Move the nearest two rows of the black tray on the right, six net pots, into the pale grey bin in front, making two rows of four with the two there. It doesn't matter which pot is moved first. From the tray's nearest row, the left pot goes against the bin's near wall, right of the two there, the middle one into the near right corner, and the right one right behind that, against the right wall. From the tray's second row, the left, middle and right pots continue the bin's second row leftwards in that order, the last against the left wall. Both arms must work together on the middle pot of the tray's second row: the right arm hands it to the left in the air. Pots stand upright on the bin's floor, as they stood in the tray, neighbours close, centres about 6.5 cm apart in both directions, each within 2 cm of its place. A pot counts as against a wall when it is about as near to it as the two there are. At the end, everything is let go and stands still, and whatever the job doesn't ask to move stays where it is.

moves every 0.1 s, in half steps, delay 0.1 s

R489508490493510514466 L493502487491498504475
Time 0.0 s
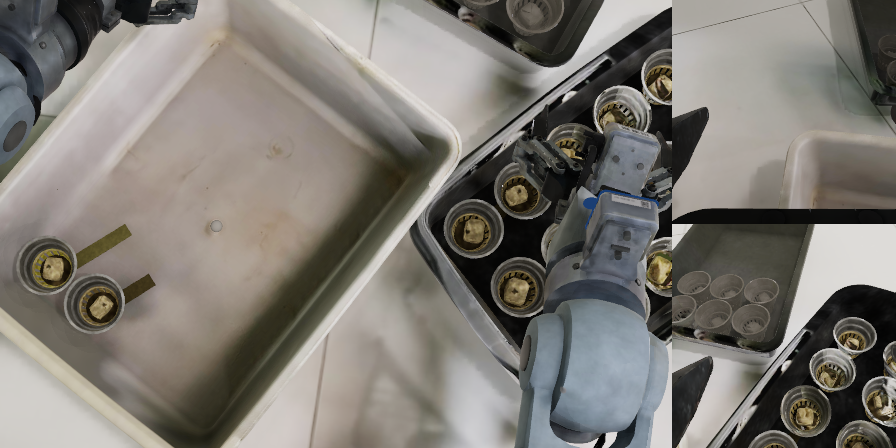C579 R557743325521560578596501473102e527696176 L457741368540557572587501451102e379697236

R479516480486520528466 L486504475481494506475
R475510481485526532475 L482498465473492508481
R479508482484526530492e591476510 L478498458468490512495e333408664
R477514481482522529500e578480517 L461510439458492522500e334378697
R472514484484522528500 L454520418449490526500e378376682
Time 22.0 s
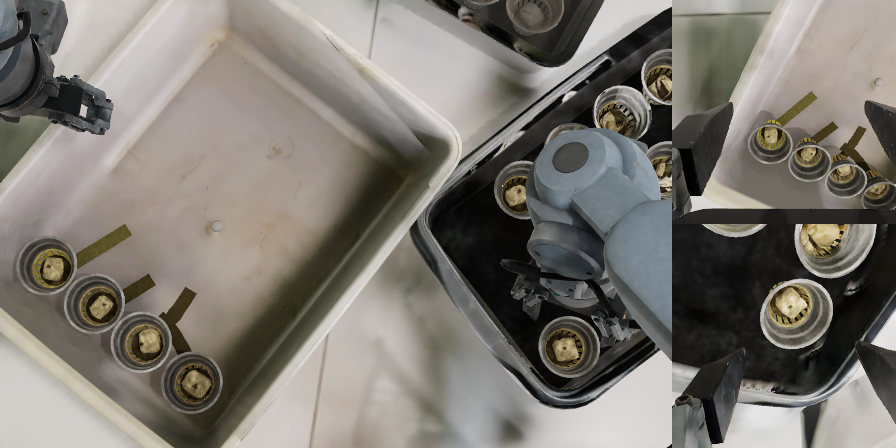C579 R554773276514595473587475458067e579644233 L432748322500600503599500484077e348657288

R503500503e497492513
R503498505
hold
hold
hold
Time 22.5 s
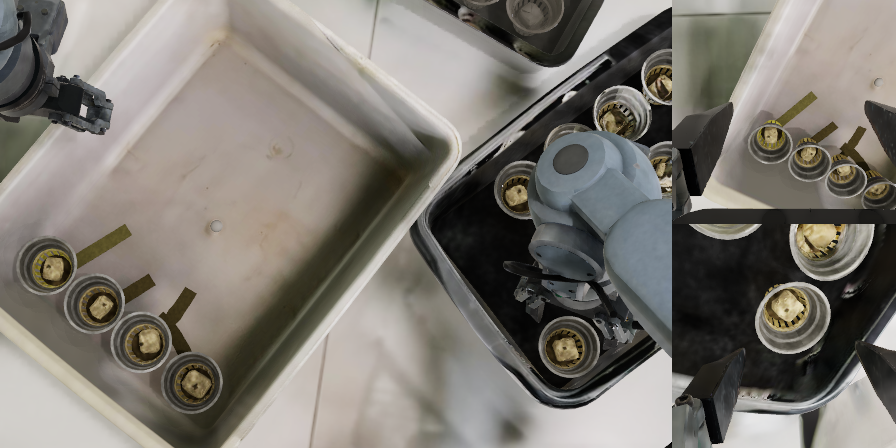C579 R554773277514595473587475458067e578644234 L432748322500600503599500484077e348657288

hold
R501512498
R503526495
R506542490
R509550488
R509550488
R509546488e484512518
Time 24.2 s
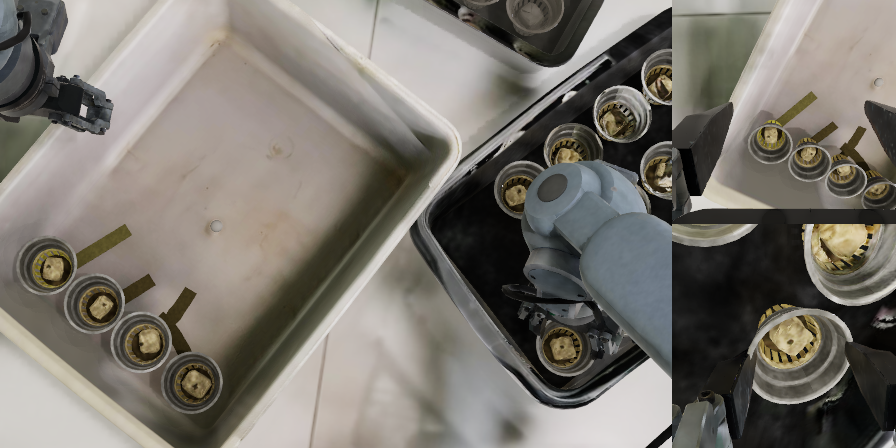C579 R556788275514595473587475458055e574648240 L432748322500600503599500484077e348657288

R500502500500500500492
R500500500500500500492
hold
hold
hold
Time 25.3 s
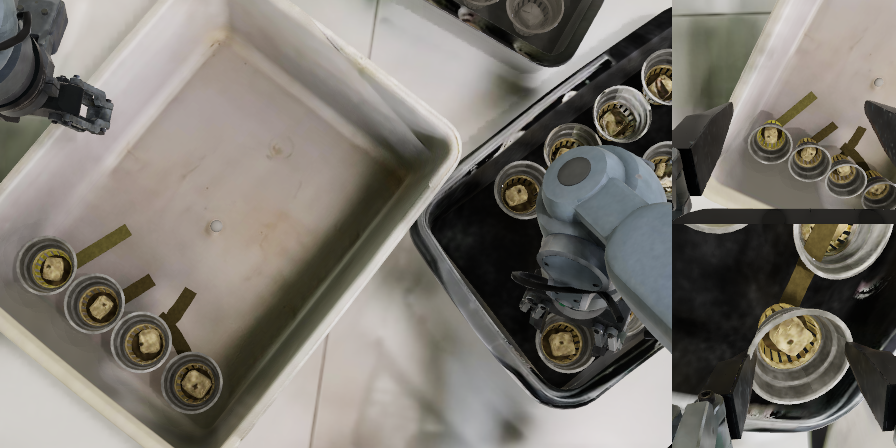C579 R554772276505597475585482451055e579641234 L432748322500600503599500484077e348657288

R445378527517542531490
R410412519513542522490e523494433
R383446511507540511490e504530462
R352480497500536510490
R355494495497536507490
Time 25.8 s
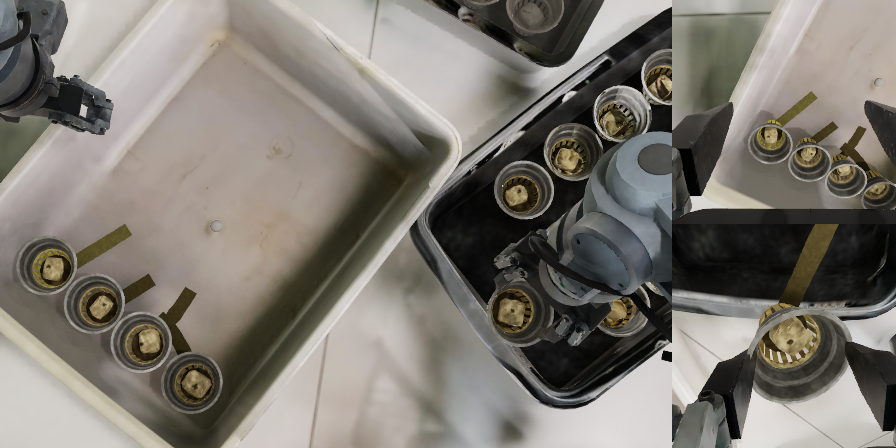C579 R532754280483598486561499420054e585639221 L432748322500600503599500484077e348657288

R353500493496538507490e468594493
R353502493498538509490
R355502495496536507490
R357500492489534505490e439592522
R363500493478530501490e420596543
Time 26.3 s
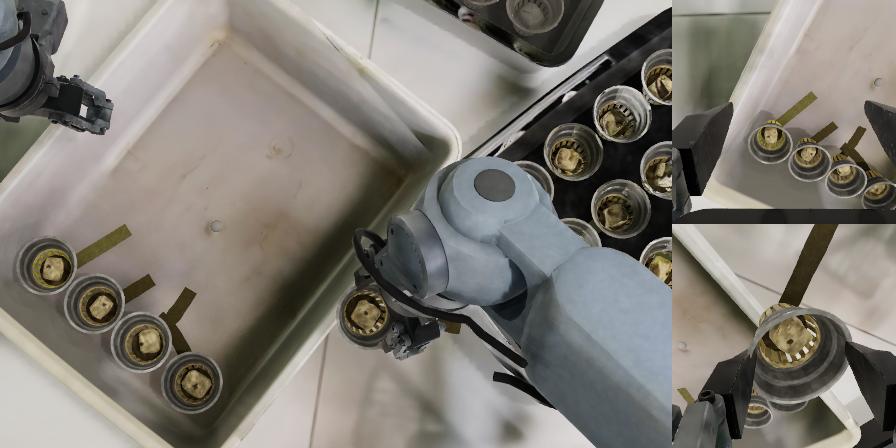C579 R501755279477597488532496405054e577656224 L432748322500600503599500484077e348657288

R371500493469526501490
R408500501473518500490
R437502502477512499490e432552532
R472502504487508499490e456538506
R484500502497504503490
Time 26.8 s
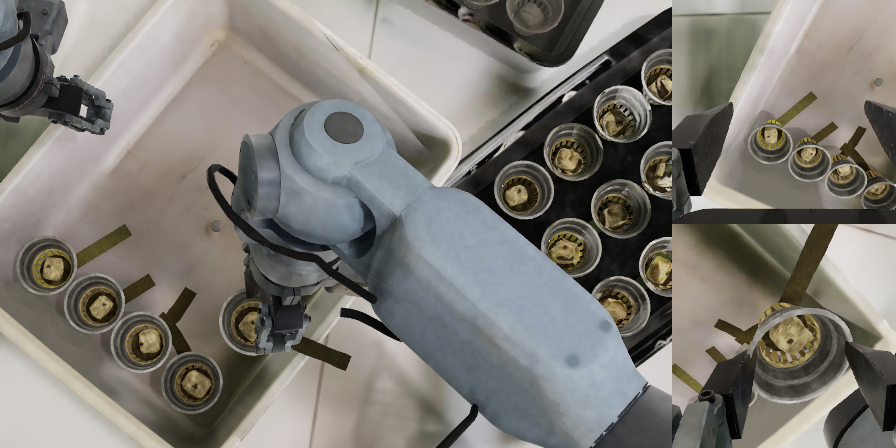C579 R475755277474592472515475404054e559672235 L432748322500600503599500484077e348657288

R502500501
hold
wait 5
R486506501499500496490
R472512502501500494490
R467534499500498492490
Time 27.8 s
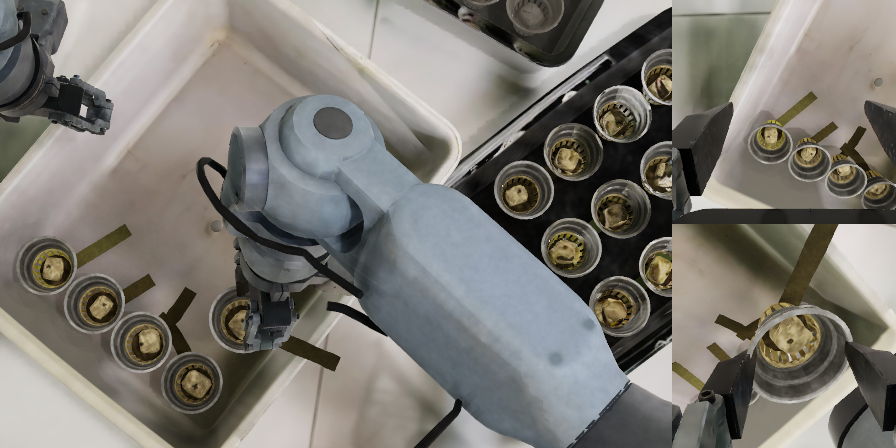C579 R474756278475593472514475404054e556675235 L432748322500600503599500484077e348657288

R475554500501496487490e450534507
R487574495501496485490e447540500
R488582493500498490490
R501586496498500492490
R503582493
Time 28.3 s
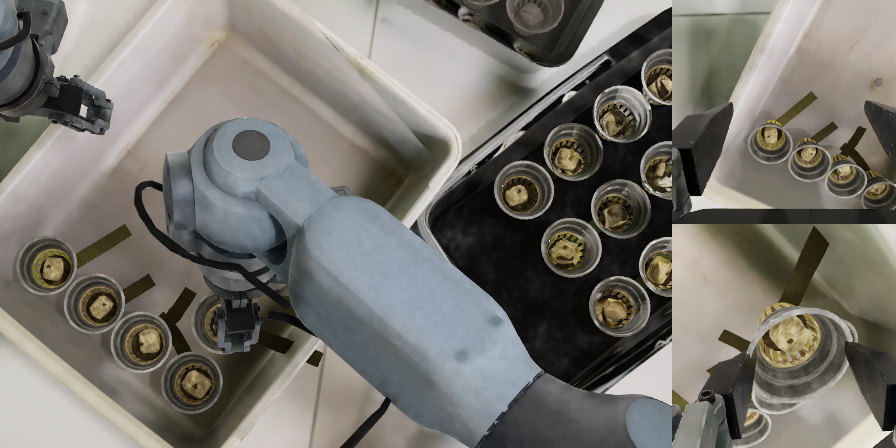C579 R469774278485595473515476404054e545682237 L432748322500600503599500484077e348657288

R503570495
R503560495
R501544498e476520485
R501532496e480516486
R495516495
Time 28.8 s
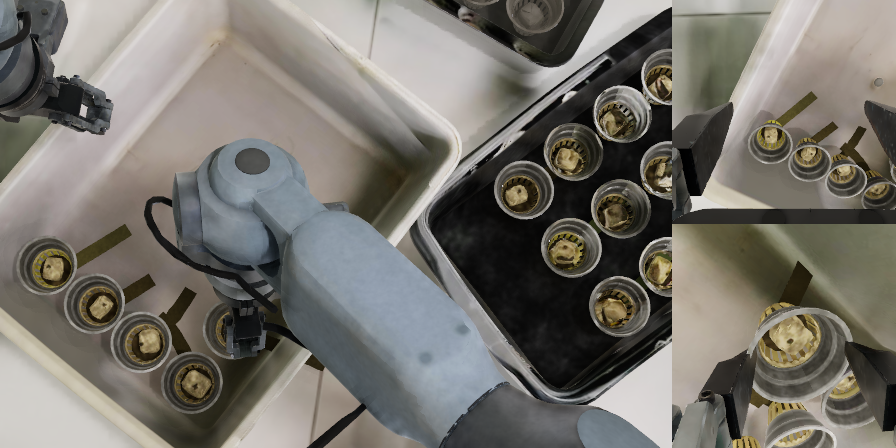C579 R470786278486595473514475404054e539686235 L432748322500600503599500484077e348657288

R498508500
R498504500500500500514
R500504500500500500512
R500504498500500500509
hold
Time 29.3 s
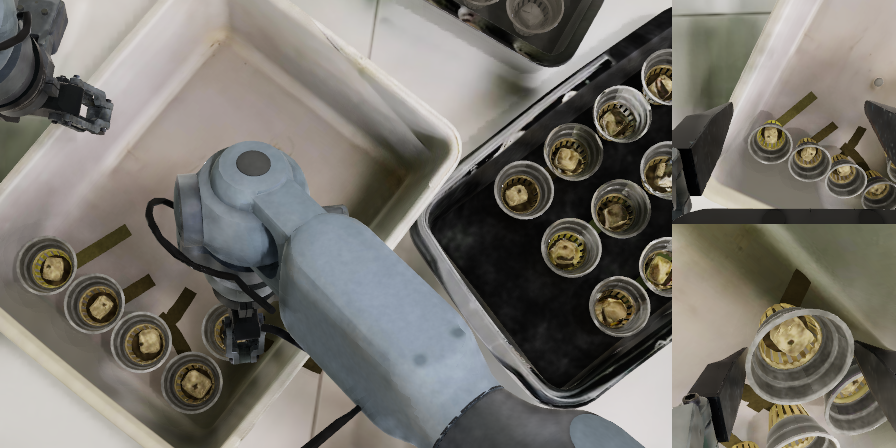C579 R470788278486595473514475404065e538686235 L432748322500600503599500484077e348657288

hold
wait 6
R499472504
R499446506
R498410517504500501500
R498388519504502501500
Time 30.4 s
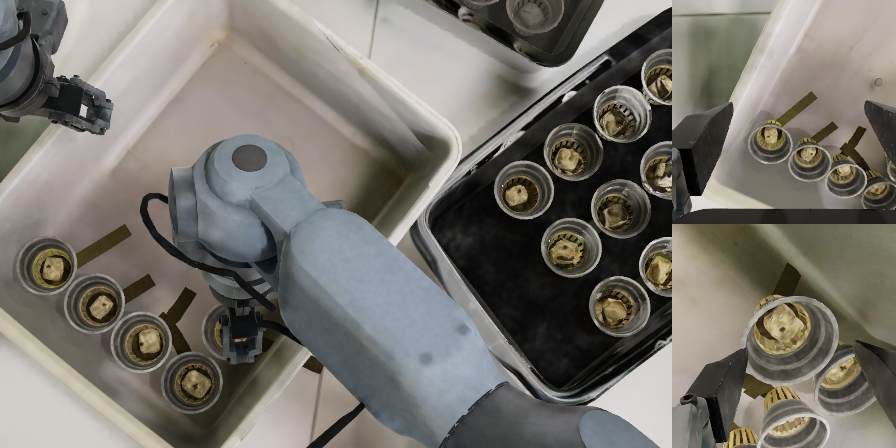C579 R470779278486595472513474404065e542684235 L432748322500600503599500484077e348657288

R522386534511508504507
R549394544515512505507
R589438547515514503505
R605472554515514503500
R623496552513516503500
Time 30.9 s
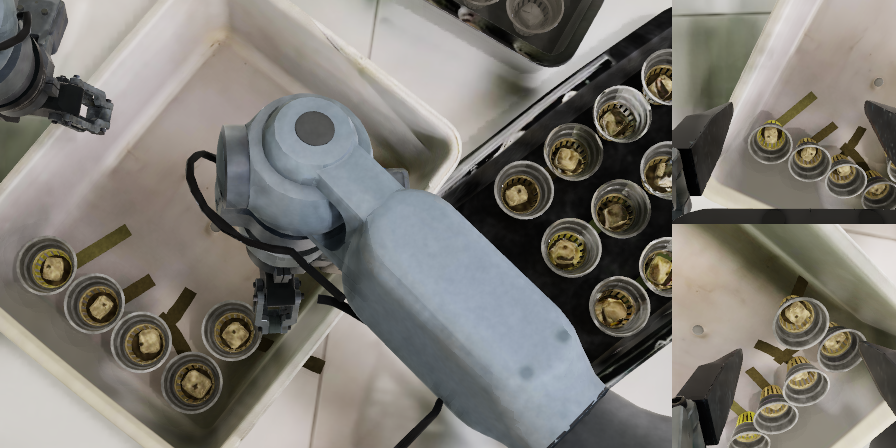C579 R482760287482597483506483402071e554677232 L432748322500600503599500484077e348657288

R620500550513516503500
R624504549513518501500
R624502549513518501500e525498447
R625502551513516503500e515502451
R624506549513518503500
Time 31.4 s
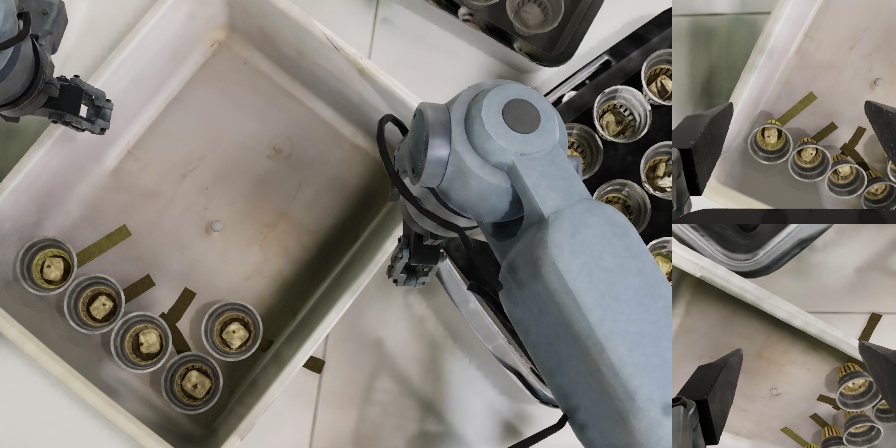C579 R512760300478598497493496400071e565674220 L432748322500600503599500484077e348657288

R626510549513518501500
R626514547513516501500
R615530543513516501500e488518482
R605542537511516502500e473530488
R555550518507514504500
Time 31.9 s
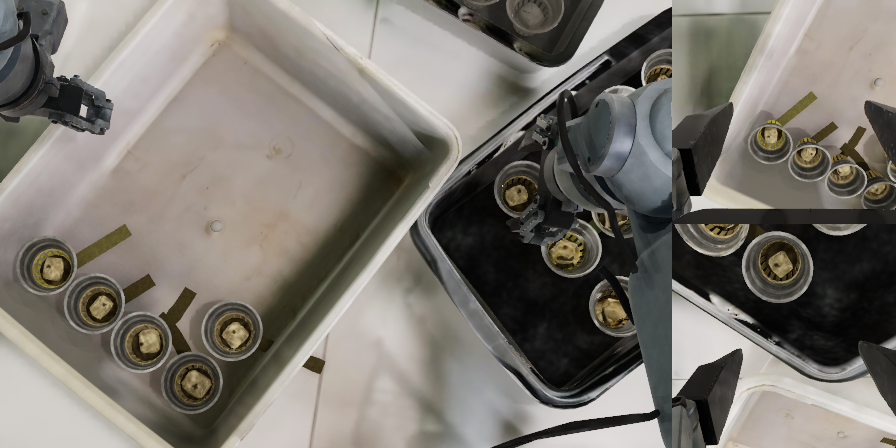C579 R542764312477597512481508402071e567674214 L432748322500600503599500484077e348657288

R530550507505510503500
R508530500
R506510499e487514499
Re489510498
hold
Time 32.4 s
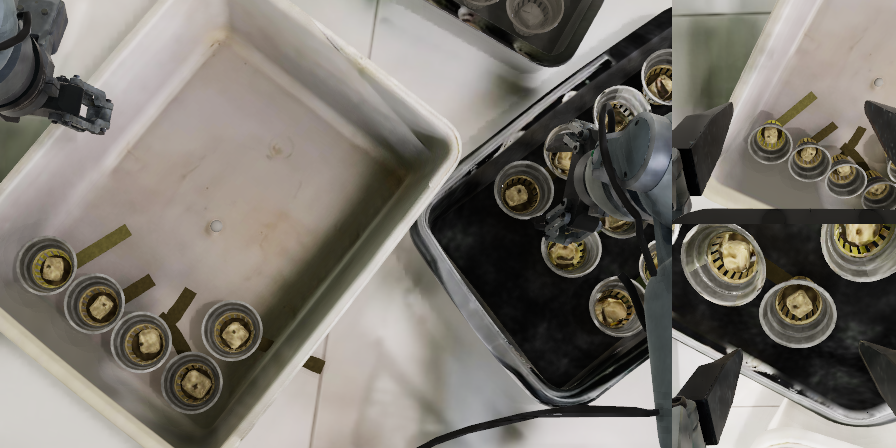C579 R547772314476596516475510404071e563678213 L432748322500600503599500484077e348657288

hold
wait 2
R499520502
R497538505
R495556505
R497564505e459528520
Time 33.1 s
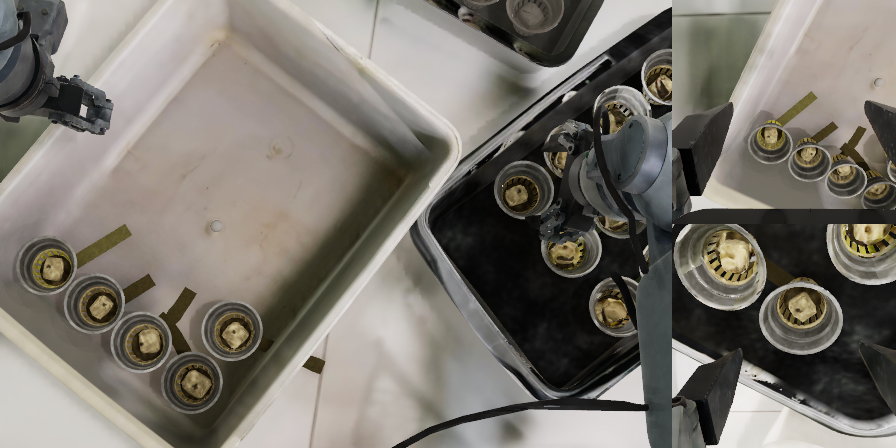C579 R547778315476596517475511404071e559680215 L432748322500600503599500484077e348657288

R499554502e461526517
R494540501
R500522502
R500508500
R500502502
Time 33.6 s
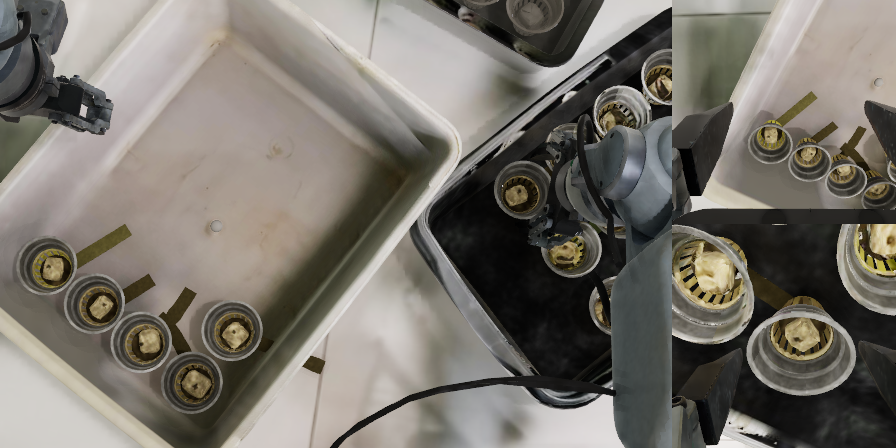C579 R546787316476596516475510404071e554684218 L432748322500600503599500484077e348657288

hold
R499500502500500498475
R499500502500500498475
R497498503500500500482
R499500502500500500491
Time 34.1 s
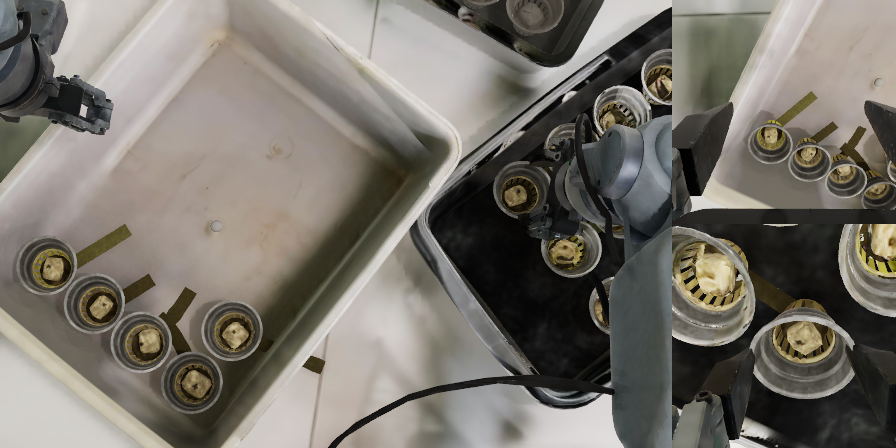C579 R546787316476596516475510404056e554684218 L432748322500600503599500484077e348657288

R500500502500500500491
R500500500500500500491
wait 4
R500474500
R500446500
R499408506
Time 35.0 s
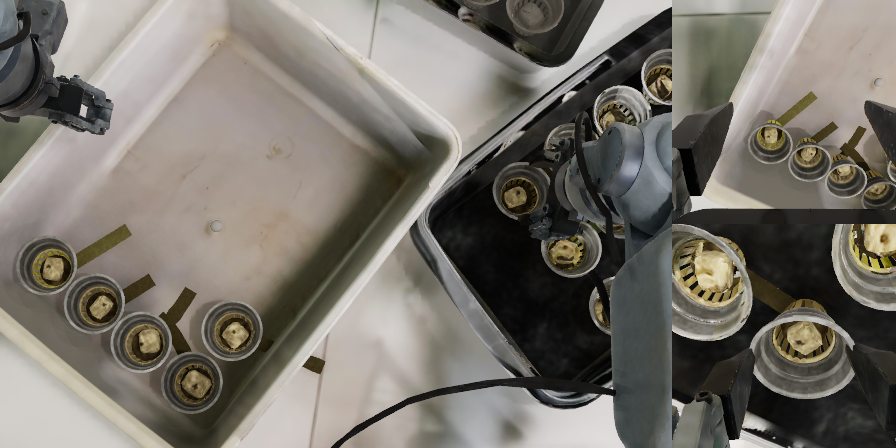C579 R546784315477596515475509404056e555683217 L432748322500600503599500484077e348657288

R497386507502496501490
R481374505505492503490
R467372499505490505490e522486480
R425410487503488505490e505500478
R394446475503490505490
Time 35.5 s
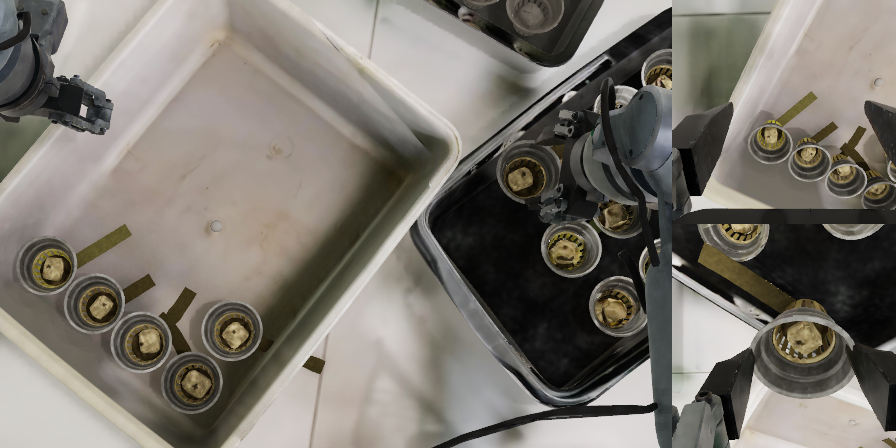C579 R542757314474595515479509403056e561680212 L432748322500600503599500484077e348657288

R370482462501488504490
R368496461501488504490
R363502460501488506490
R366502461501488506490e484514491
R368502461501490506490e485510499
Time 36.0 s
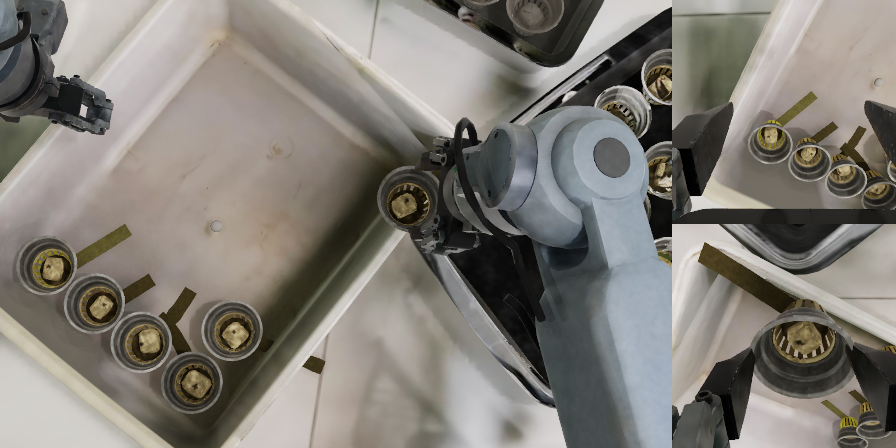C579 R508753305468594513487510401056e556685207 L432748322500600503599500484077e348657288

R370502460501488506490
R367502459501488506490
R367502459499490506490
R376502461499490504490
R385502465501490504490e469516515
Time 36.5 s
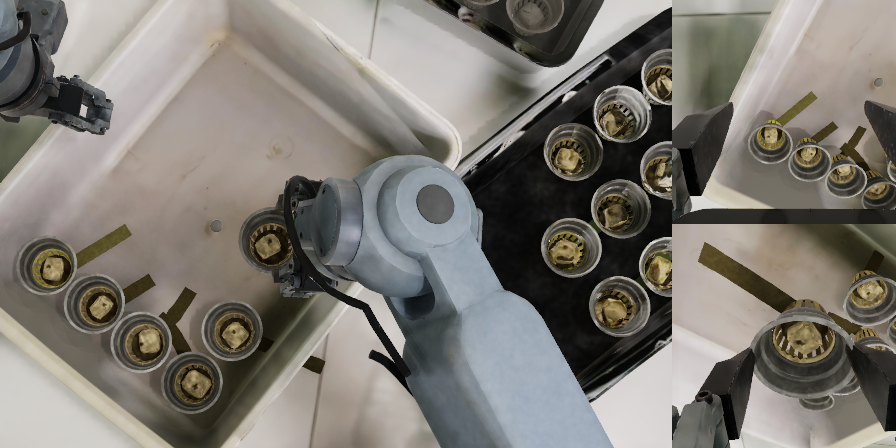C579 R479754296464593511494510401056e550689208 L432748322500600503599500484077e348657288

R412502473501492504490e478510513
R435500478500494502490
R470500493
R487498495
hold
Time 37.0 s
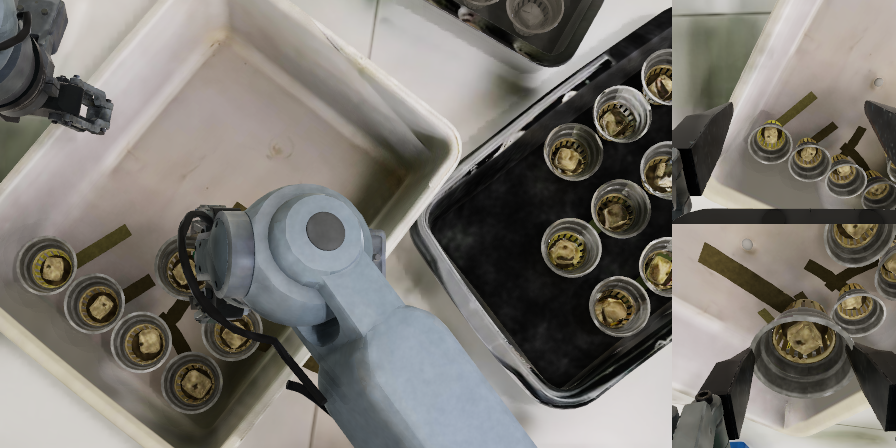C579 R463754291462592510499510401056e544692211 L432748322500600503599500484077e348657288

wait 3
R487508497500500498490
R473514492501500494490
R467534489500500492490
R473554490500500490490
R488576491497500488490
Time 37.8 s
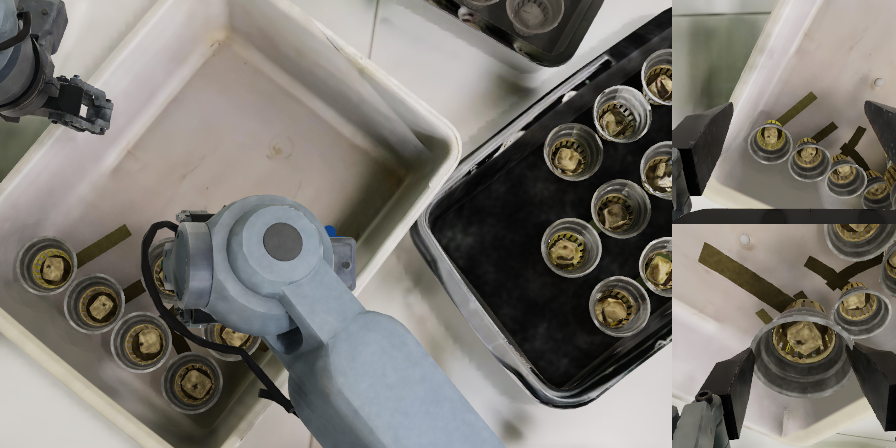C579 R458760290468594511499511401056e540693211 L432748322500600503599500484077e348657288

R494586493497500486490
R501586494498502492490e458518485
R499582494e457520475
R500574492
R501562496
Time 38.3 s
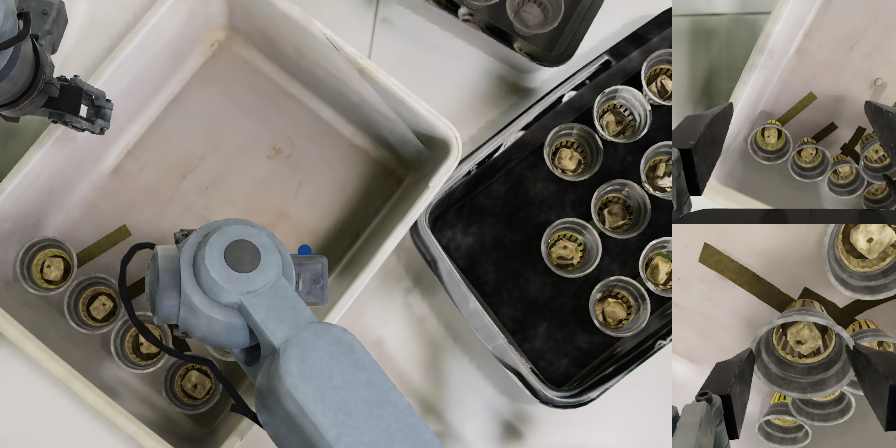C579 R458778290473596511499511401056e532697209 L432748322500600503599500484077e348657288

R501544498
R500532498
R498516500
R498508499
R498504500500500500514
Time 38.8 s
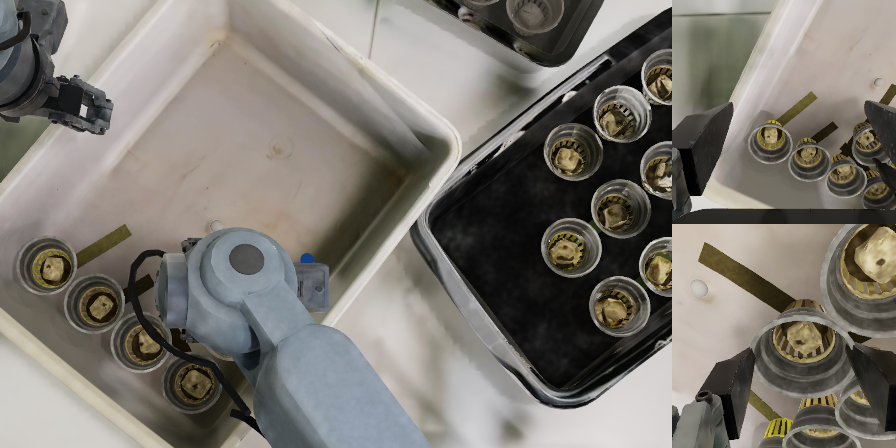C579 R458787289473596511498511401056e529698208 L432748322500600503599500484077e348657288

R498502499500500500511
R500502498498498500508
hold
hold
hold
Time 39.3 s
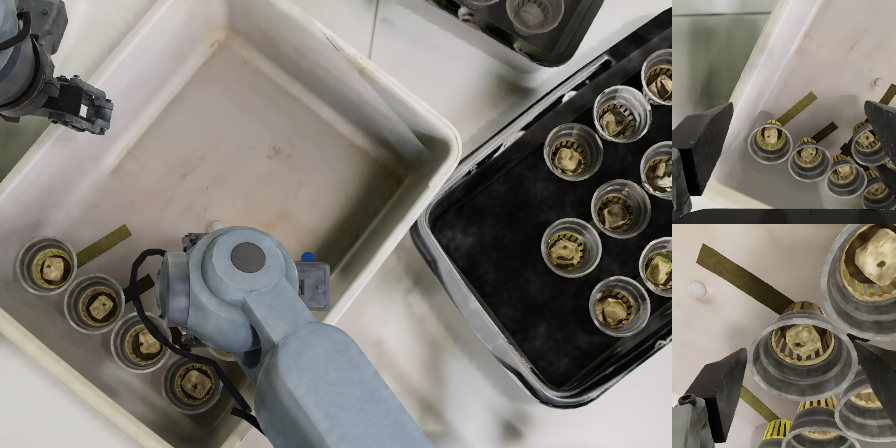C579 R458787289473596510499510401066e530697209 L432748322500600503599500484077e348657288

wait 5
R500472498
R499442496
R502402501503498497500
R504378501505494497500
R539384507508486492506e546480512
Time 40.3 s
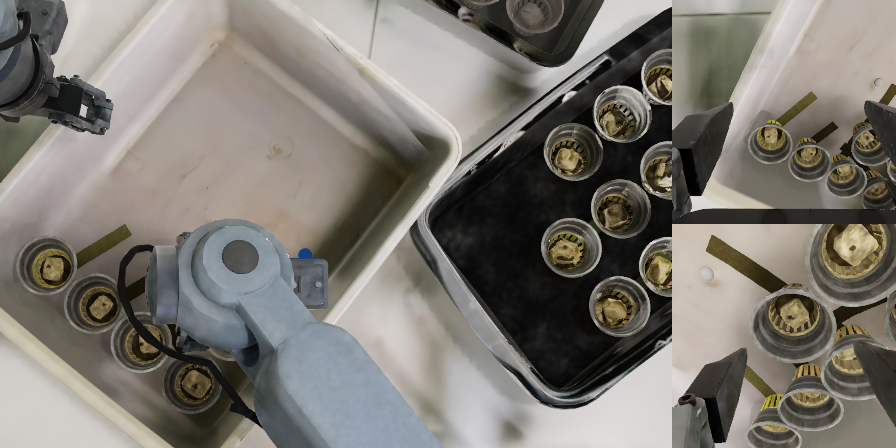C579 R458774287474596508500509400066e534696210 L432748322500600503599500484077e348657288

R580406510509482486506e562472510
R617450516509484475500
R634482522511484469500
R639498515508482465500
R640500513508484463500
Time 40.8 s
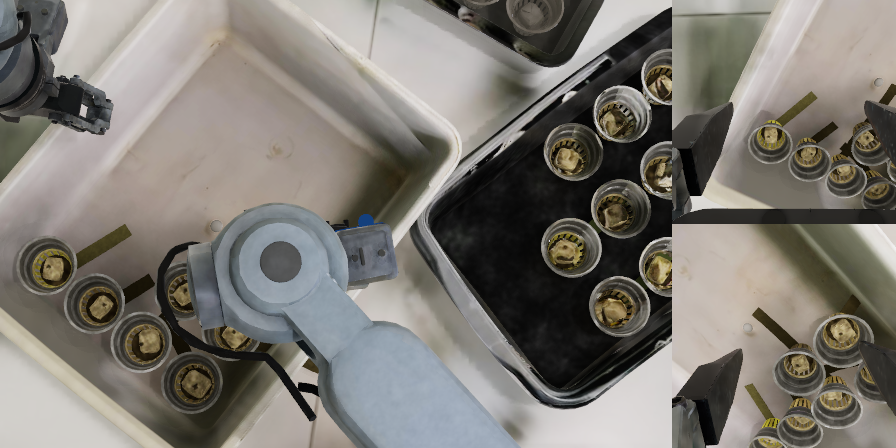C579 R483760290492599512517513402071e549688213 L432748322500600503599500484077e348657288

R637500515508484463500
R637502514507484461500
R639502515507484461500
R640502511506484464500e555452498
R642508512507484461500e548454495
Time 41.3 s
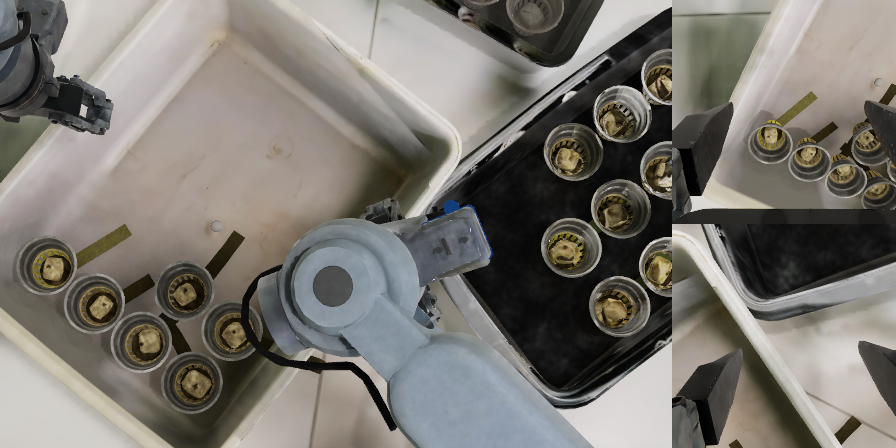C579 R518760294523595520536511407071e562679212 L432748322500600503599500484077e348657288

R643512514509484457500
R625532506510486455500
R612548505513486452500
R569560494510490463500
R531562491506494472500
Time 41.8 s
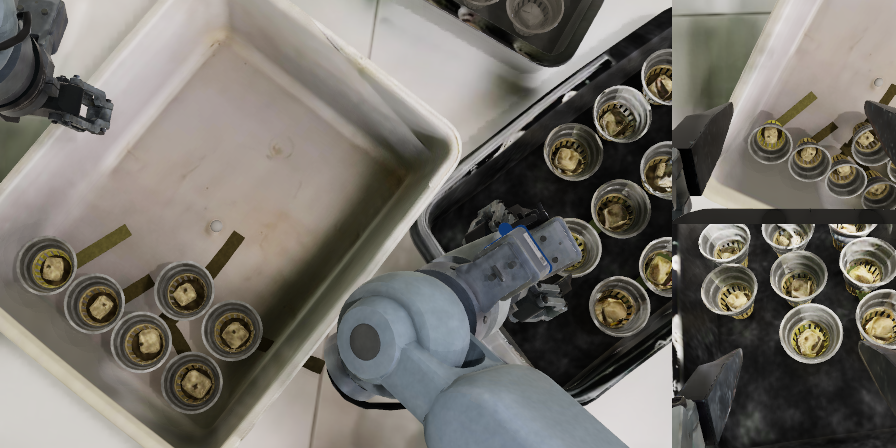C579 R550766298554577535551504414071e567674211 L432748322500600503599500484077e348657288

R507536494503496487500
R503518493e488512491
R504502499e495506489
hold
hold
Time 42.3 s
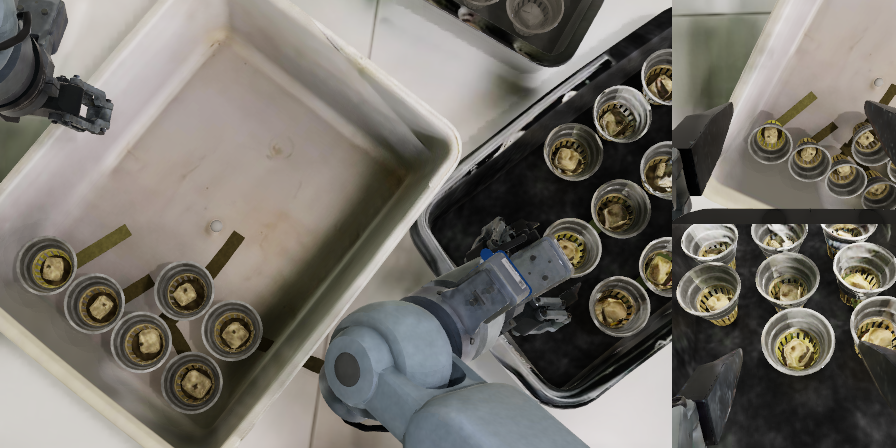C579 R552772297559572537553501415071e564678210 L432748322500600503599500484077e348657288

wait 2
R505514503
R510528506
R518546506
R523556509
R524556507e470526495
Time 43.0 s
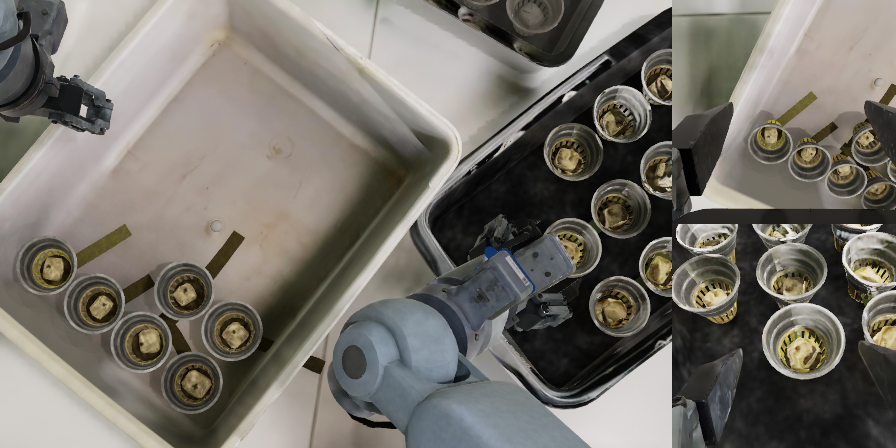C579 R554780299558572538554502416071e561680211 L432748322500600503599500484077e348657288

R522550505e470528493
R516540500
R515528501
R508516500
R502508500
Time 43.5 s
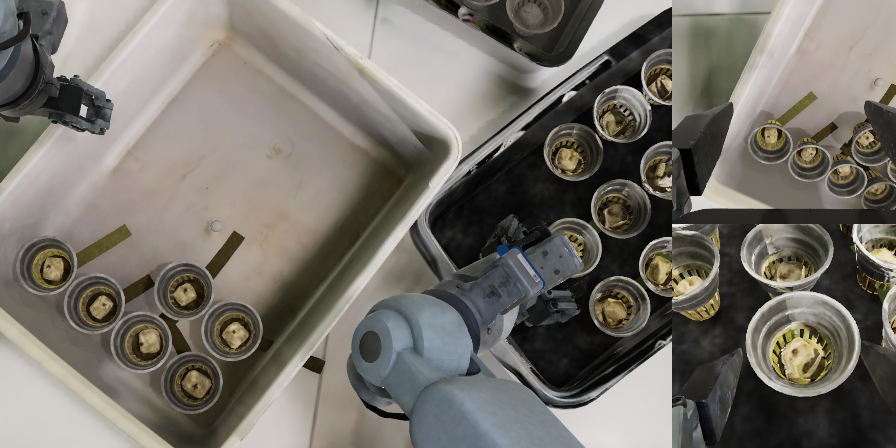C579 R558788301559571538553501415071e557684211 L432748322500600503599500484077e348657288

R500504498
hold
R500502498500500500471
R500502500500500500471e493506496
R500502500500500500479
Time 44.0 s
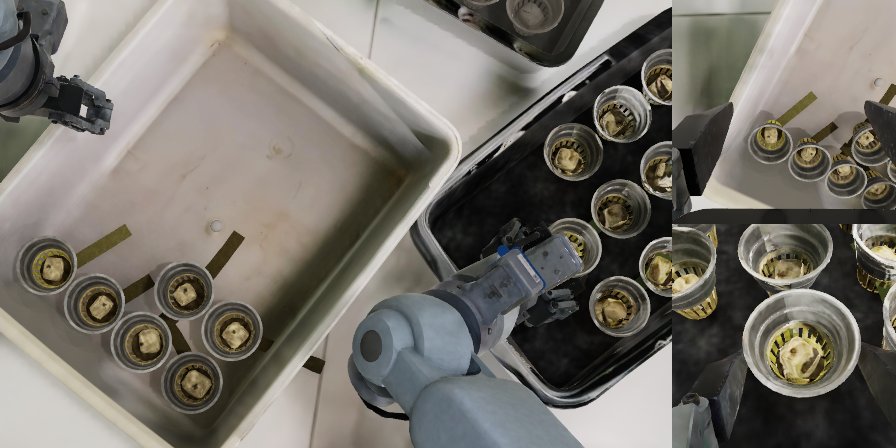C579 R558789301559571538553501415059e556684211 L432748322500600503599500484077e348657288

R500502498500502500489
R500502498498500500489
R500500500498500500489
R500500498
R500500498
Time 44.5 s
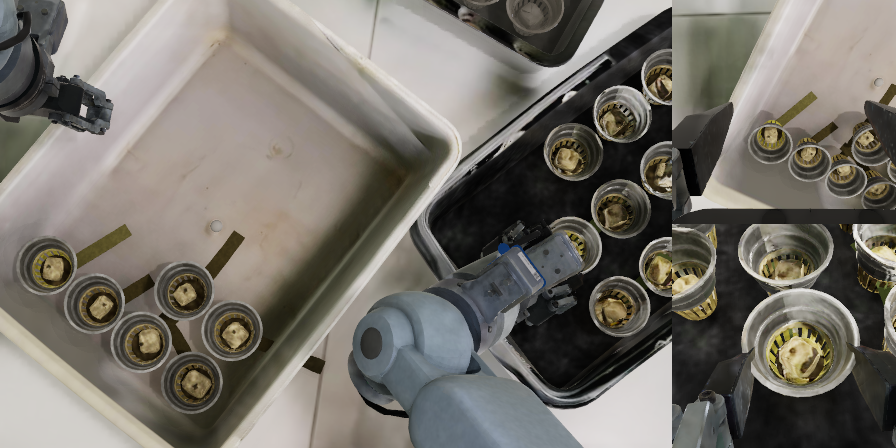C579 R558789301559571537553501415054e556684210 L432748322500600503599500484077e348657288

hold
hold
R500472500
R500444500
R498406509504484499490 Le498476517
